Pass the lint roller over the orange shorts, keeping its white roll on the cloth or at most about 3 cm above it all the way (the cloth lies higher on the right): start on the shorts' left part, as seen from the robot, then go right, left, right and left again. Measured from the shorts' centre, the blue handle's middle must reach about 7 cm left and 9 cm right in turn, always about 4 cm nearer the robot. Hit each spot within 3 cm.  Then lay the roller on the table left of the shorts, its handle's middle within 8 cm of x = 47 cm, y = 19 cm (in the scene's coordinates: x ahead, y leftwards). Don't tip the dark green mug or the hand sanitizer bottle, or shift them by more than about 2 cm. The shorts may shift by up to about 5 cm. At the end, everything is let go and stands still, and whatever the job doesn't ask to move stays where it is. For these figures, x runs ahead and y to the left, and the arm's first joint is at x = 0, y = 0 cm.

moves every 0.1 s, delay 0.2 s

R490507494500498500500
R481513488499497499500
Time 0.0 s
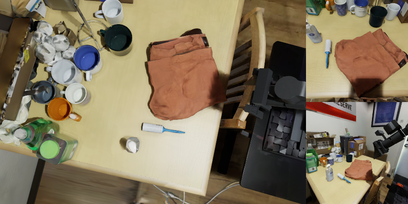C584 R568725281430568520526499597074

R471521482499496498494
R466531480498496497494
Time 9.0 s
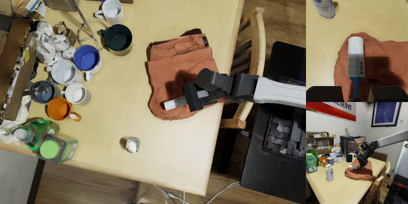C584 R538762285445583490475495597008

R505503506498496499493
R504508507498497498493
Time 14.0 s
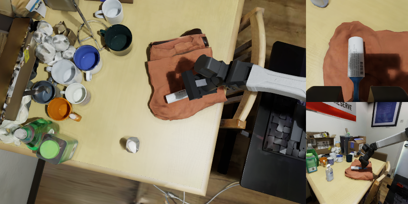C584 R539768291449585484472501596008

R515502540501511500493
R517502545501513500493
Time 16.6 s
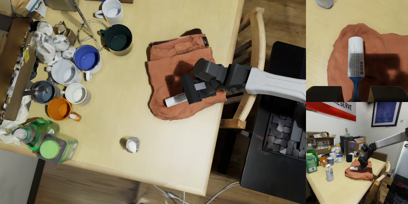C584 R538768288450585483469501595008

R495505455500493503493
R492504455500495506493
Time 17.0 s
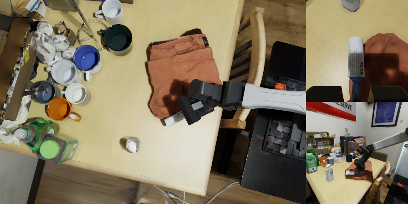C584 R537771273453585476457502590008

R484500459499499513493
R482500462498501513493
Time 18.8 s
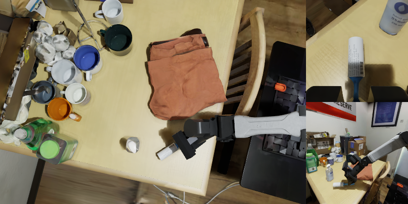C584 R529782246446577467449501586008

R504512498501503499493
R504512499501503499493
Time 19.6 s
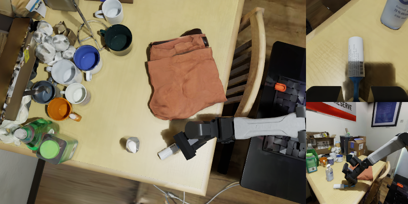C584 R530785246446578469451501587008

hold
hold
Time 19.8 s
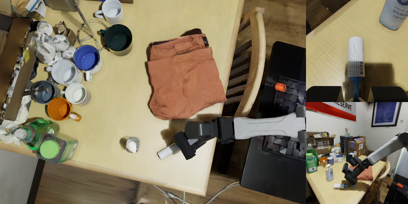C584 R530785246445578469451501587008

R500500500500500499525
R500499500500500499525
R500500500500500499522
R500499500
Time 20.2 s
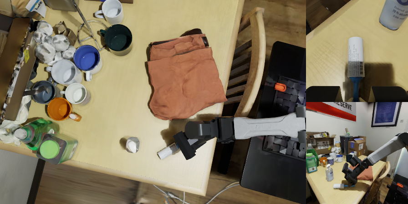C584 R530785246445578469451500587020

hold
hold
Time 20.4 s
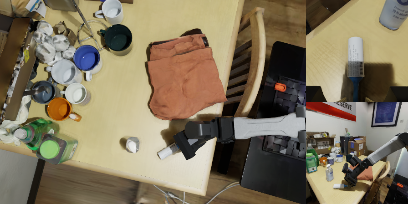C584 R530785246445578469451500587033

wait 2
R501482500500500503509
R501464501500500507509
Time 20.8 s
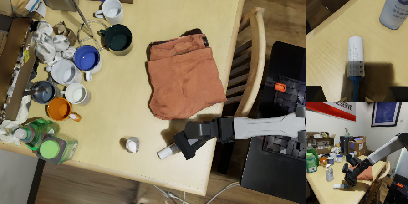C584 R530786246446578469452501587032

R505449504500500511515
R509435506500501514508
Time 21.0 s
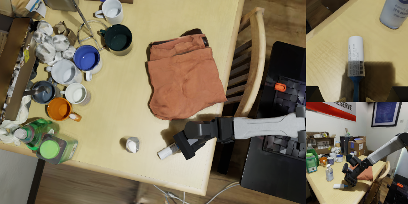C584 R530785246446578469452501587039

R516434510500502514514
R521443514500503513508
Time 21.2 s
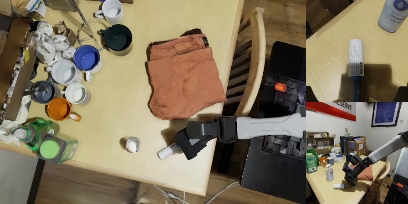C584 R530780246443576469452499587049

R519467512500503507506
R514485511500502503500
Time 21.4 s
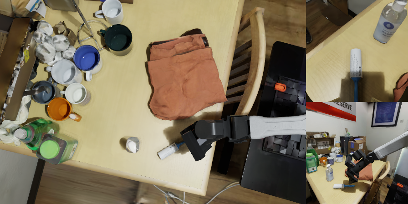C584 R531771246438572469452496587054

R508496508
R508499506
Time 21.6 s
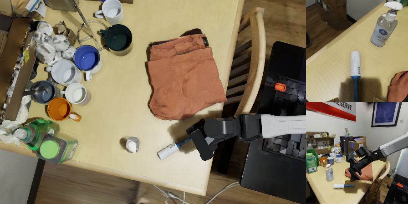C584 R534763247434568469453493588061

R508498505
R508498505
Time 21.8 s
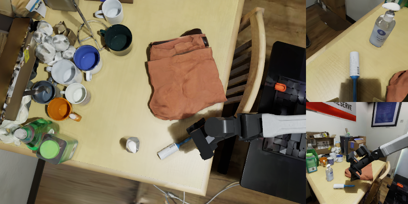C584 R534763247433568470453493588060

R506496505
R503493503
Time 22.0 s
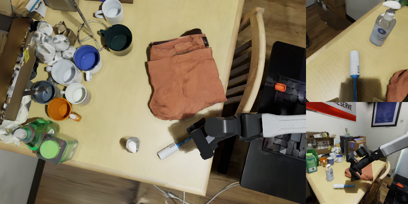C584 R534764248434569470453494588060

R500492501
R500496500
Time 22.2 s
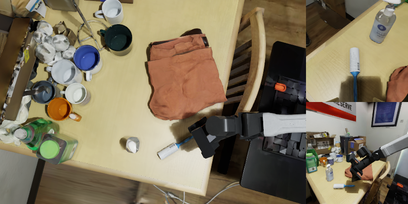C584 R536764249434569470454494589060

hold
R501502500
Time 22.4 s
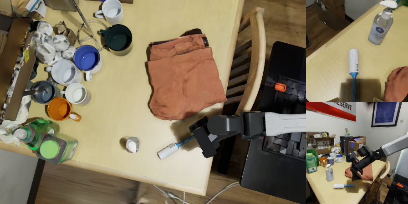C584 R536763249433568471454493589060

hold
hold
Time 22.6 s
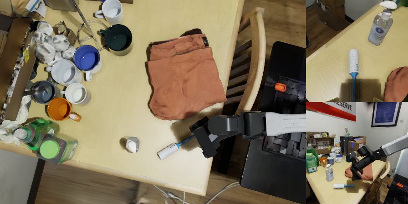C584 R536762249433568471454493589060

hold
hold
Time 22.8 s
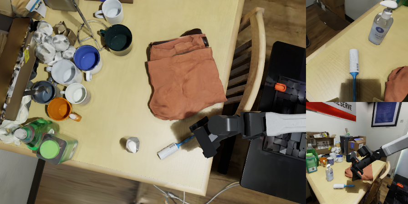C584 R536762249433568471454493589060

hold
hold
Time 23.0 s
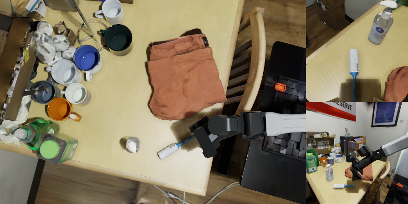C584 R536762249433568471454493589060

hold
hold
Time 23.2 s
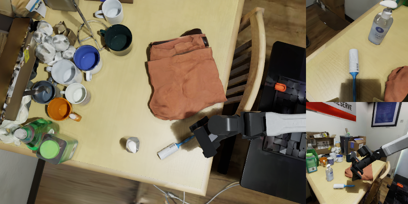C584 R536762249433568471454493589060

hold
hold
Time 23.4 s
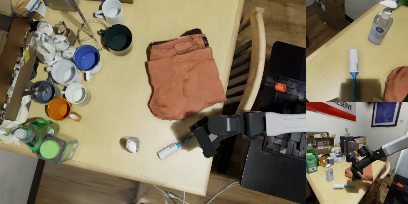C584 R536762249433568471454493589060

hold
hold
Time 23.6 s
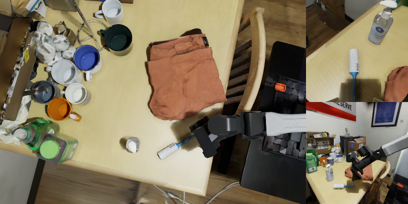C584 R536762249433568471454493589060

hold
hold
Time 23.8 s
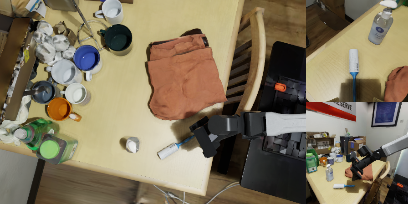C584 R536762249433568471454493589060

done
